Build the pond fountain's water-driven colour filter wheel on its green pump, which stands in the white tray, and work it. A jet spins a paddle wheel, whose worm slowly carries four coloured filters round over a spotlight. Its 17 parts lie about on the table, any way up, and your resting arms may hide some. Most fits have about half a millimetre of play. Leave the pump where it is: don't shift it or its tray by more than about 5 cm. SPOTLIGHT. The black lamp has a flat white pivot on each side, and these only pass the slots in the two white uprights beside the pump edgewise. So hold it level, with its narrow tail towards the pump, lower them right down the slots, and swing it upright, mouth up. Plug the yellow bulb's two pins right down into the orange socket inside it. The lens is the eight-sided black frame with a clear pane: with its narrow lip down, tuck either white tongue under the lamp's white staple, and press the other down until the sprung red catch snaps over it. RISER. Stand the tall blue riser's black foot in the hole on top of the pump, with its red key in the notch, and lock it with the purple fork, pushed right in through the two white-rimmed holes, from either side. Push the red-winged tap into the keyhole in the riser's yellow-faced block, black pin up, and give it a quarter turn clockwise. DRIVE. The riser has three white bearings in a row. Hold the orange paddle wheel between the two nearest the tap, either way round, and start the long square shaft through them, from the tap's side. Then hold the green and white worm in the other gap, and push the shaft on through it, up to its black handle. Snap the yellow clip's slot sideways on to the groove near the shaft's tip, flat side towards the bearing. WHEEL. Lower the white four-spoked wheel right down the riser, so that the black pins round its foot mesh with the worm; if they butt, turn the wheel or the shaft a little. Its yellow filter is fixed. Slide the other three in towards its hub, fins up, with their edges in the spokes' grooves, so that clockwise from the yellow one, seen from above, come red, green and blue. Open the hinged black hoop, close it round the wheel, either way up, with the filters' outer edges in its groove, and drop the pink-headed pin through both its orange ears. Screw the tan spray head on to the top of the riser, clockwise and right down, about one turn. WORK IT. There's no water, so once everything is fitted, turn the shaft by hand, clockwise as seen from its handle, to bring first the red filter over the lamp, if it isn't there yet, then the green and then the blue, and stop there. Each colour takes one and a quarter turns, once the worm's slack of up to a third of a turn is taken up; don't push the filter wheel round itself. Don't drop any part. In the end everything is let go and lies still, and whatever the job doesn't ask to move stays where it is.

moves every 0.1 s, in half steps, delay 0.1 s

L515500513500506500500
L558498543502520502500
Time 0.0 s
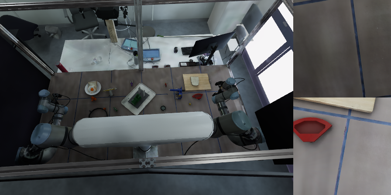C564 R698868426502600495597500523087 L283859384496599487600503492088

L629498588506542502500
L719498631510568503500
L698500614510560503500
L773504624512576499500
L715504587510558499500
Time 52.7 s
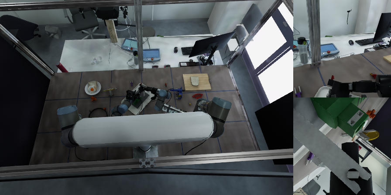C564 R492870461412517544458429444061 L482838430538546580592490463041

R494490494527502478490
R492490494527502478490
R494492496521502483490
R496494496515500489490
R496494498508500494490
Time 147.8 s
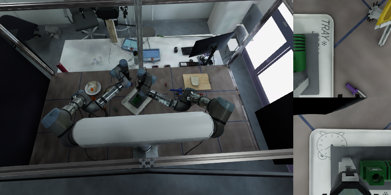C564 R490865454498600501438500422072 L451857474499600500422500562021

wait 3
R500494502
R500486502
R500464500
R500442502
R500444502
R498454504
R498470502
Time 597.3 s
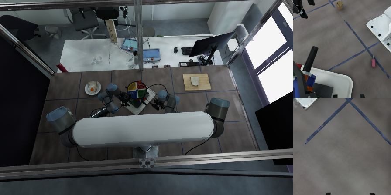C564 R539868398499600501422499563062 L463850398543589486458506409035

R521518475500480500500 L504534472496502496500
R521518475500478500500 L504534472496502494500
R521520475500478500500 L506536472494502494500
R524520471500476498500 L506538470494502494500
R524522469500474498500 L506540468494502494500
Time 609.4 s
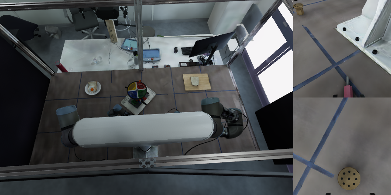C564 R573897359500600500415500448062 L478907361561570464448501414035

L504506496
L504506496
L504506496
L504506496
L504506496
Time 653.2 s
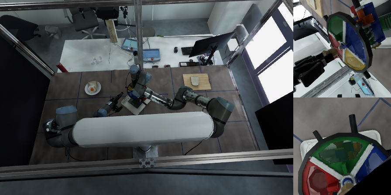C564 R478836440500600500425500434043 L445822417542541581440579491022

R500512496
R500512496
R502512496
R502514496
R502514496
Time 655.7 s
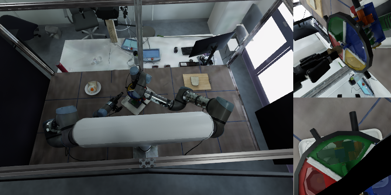C564 R478840440500600501425501433043 L445822417542541581440579491022

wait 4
R502500498
R504500496
R506500496
R506500494
R506502496
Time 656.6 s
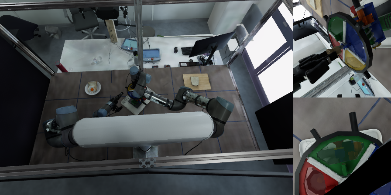C564 R478839440500600501425501433043 L445822417542541581440579491022

R506504498
R504504498
R504504498
R502504498
hold
hold
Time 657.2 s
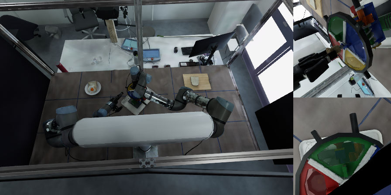C564 R479839440500600501425501433043 L445822417542541581440579491022

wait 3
R498500500502500502490
R498502500
hold
hold
R500504500
R500504500
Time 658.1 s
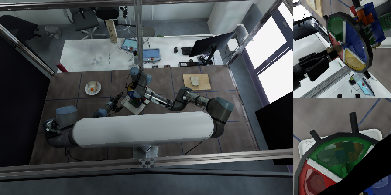C564 R478840440499600502425500434043 L445822417542541581440579491022

R500506500
R500506500
R500506500
R502508500
R502508500
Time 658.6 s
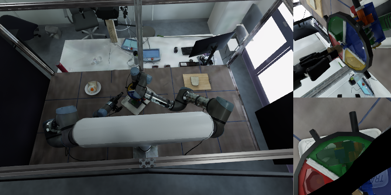C564 R478840440499600502425500433043 L445822417542541581440579491022

R500500500
R500500500
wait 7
R500498500500516500490
R500498498500534498490
R500498498498548498490
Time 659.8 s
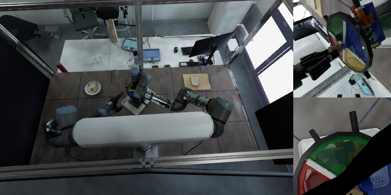C564 R478841440499600502422501438043 L445822417542541581440579491022

R500498498498560500490
R498500498498564500490
R498500498498568500490
R498500498500568500490
R498500498500568500490
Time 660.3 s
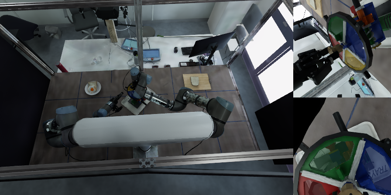C564 R478841440499600502407500463043 L445822417542541581440579491022

R498500498500568500490
R498500498500570502490
R498500498498570502490
R498500498498570502490
R498500498498568502490
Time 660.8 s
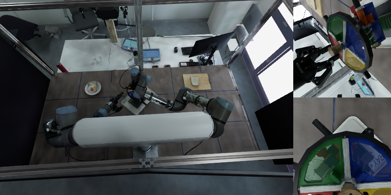C564 R478841440500600502400500499043 L445822417542541581440579491022

R500500500498568502490
R500502500498568502490
R500504500498570500490
R500506500498570500490
R500504500498570500490
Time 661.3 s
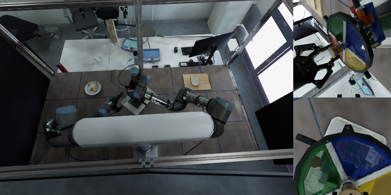C564 R478841440499600502406499534043 L445822417542541581440579491022

R500504500498570500490
R500504500500570500490
R500504498500570500490
R500502498500570500490
R500502498498568502490
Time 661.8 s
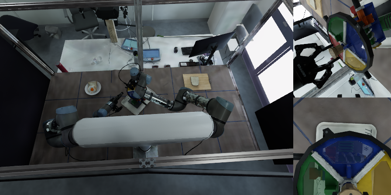C564 R478841440500600503427498568043 L445822417542541581440579491022

R500502498498568502490
R500502498498568502490
R502502498498568502490
R502502500498570500490
R502500500498570500490
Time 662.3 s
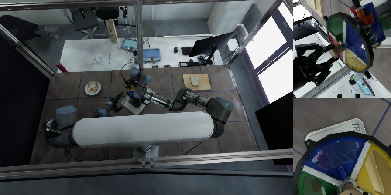C564 R477841440499600502455498589043 L445822417542541581440579491022

R502500500498570500490
R502500500498570500490
R502500500498570500490
R502500500500570500490
R502500500500570500490
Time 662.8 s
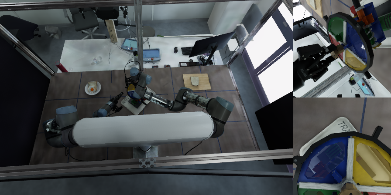C564 R478841440500600502490498599043 L445822417542541581440579491022

R500500500500570502490
R500500500500568502490
R500500500500568502490
R500502500500568502490
R500504500498568502490
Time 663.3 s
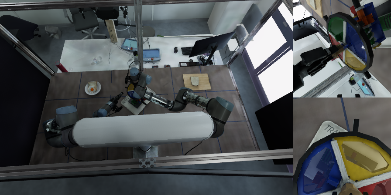C564 R478841440499600502522498597043 L445822417542541581440579491022

R500504500498570500490
R500504500498570500490
R502504500498570500490
R502502500498570500490
R502502500498570500490
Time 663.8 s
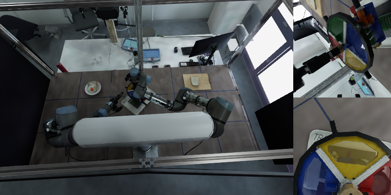C564 R477842441499600502555498583043 L445822417542541581440579491022

R502502500498570500490
R502502500498570500490
R502500500498570500490
R502500500500570502490
R502500500500570502490
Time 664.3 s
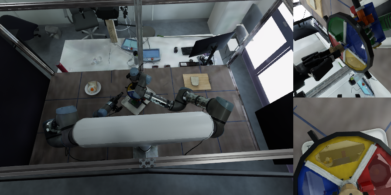C564 R478842441500600502583499555043 L445822417542541581440579491022

R502500500500568502490
R502500500500568502490
R502500500500568500490
R502500500498568500490
R502500500498570500490
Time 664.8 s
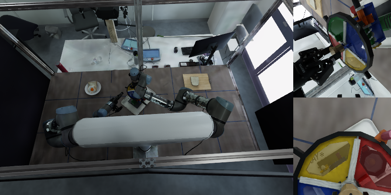C564 R478842441499600502597500526043 L445822417542541581440579491022

R502502500498570500490
R502502500498570500490
R502502500500570502490
R502502500500570502490
R502500500500570502490
